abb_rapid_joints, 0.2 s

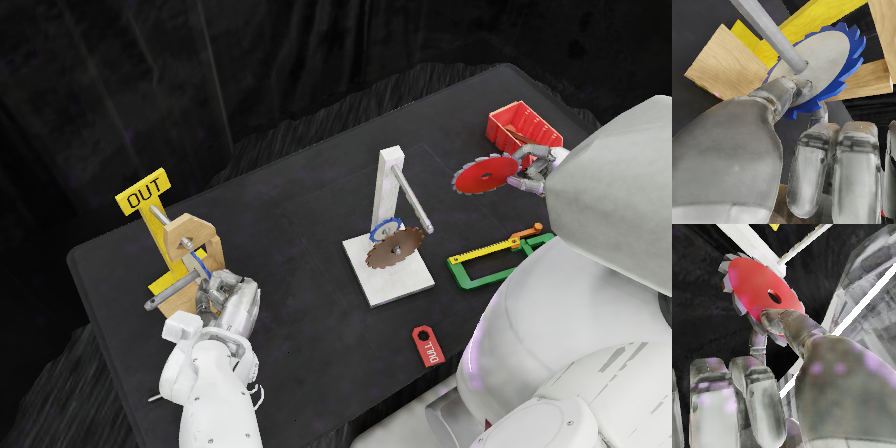R joints -28 -63 73 120 -59 -41 29, 353 -199 235, 51 86 -6, -86 51 -7, 2, tips -37 -90 191, -38 -97 191, -24 -78 98, -3 -82 92, 18 -87 80. L joints 30 -73 41 92 141 -32 -10, 525 325 167, 98 4 -21, 5 -100 5, 2, tips -39 87 190, -40 95 189, -25 75 101, -5 78 96, 15 81 86. Camera 65 416 960, 44 -35 -83, -61 -80 1
T_ROB_R: MoveAbsJ [-27.6,-63.3,73.0,119.8,-58.5,-40.8,29.1], vmax, fine, tool0;
T_ROB_R: g_MoveTo 1.6;
T_ROB_R: Set_thumb [-37.1,-89.8,191.1];
T_ROB_R: Set_index [-37.9,-96.5,191.2];
T_ROB_R: Set_middle [-23.5,-77.7,98.0];
T_ROB_R: Set_ring [-2.6,-81.6,91.6];
T_ROB_R: Set_little [17.6,-86.6,80.2];
T_ROB_L: MoveAbsJ [30.1,-72.8,41.1,92.2,140.5,-31.8,-10.1], vmax, fine, tool0;
T_ROB_L: g_MoveTo 2.3;
T_ROB_L: Set_thumb [-39.1,86.5,190.5];
T_ROB_L: Set_index [-39.6,94.8,189.4];
T_ROB_L: Set_middle [-25.5,75.1,100.6];
T_ROB_L: Set_ring [-5.1,77.5,96.1];
T_ROB_L: Set_little [15.2,80.5,85.7];

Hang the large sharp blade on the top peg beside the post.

T_ROB_R: g_MoveTo 0.0;
T_ROB_R: Set_thumb [-37.6,-89.0,191.7];
T_ROB_L: MoveAbsJ [29.9,-73.8,41.3,91.1,140.4,-33.1,-11.6], vmax, fine, tool0;
T_ROB_L: g_MoveTo 0.0;
T_ROB_L: Set_index [-39.6,94.9,189.4];
T_ROB_L: Set_ring [-5.2,77.6,96.0];
